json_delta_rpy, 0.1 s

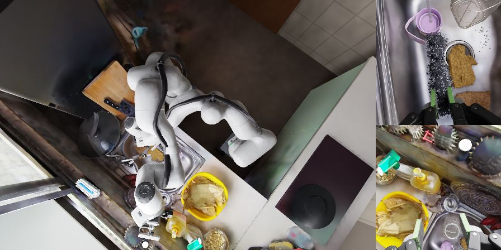R 566 144 429, 34 34 -88, 62 -79 -6, 60. L 344 -179 26, 0 37 -93, 100 3 2, 19. Camera 263 57 1418, -12 -10 -99, -65 76 0

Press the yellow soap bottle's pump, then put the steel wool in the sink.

{"right": {"position": {"x": 0.0, "y": -0.1, "z": -0.3}}, "left": {"position": {"x": 1.9, "y": -5.0, "z": -22.3}, "rotation": {"roll": 0.0, "pitch": 0.3, "yaw": 1.6}, "grip": 0.00}}
